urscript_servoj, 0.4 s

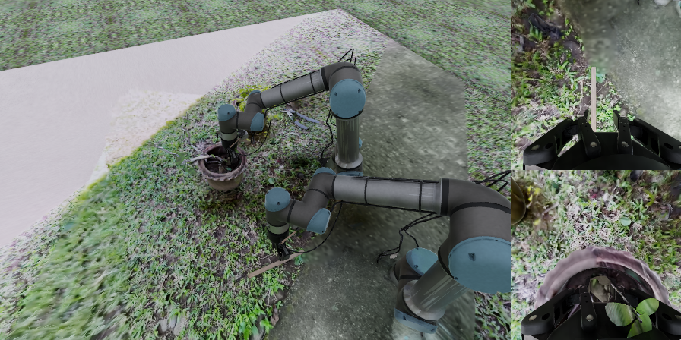R joints 69 -73 101 -118 -90 -31, 579 -382 139, 0 0 -100, -18 98 0, 44. L joints 52 -82 106 -107 -84 -50, 477 138 168, -4 16 -99, -20 96 17, 54. Camera 645 492 1130, -13 -62 -78, -98 21 0
servoj([1.2121, -1.2820, 1.7624, -2.0524, -1.5773, -0.5379]) # right
rq_move(127) # right
servoj([0.9117, -1.4363, 1.8585, -1.8618, -1.4660, -0.8717]) # left
rq_move(98) # left

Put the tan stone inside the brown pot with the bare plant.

servoj([1.2095, -1.3070, 1.7313, -1.9945, -1.5728, -0.5405]) # right
rq_move(56) # right
rq_move(99) # left
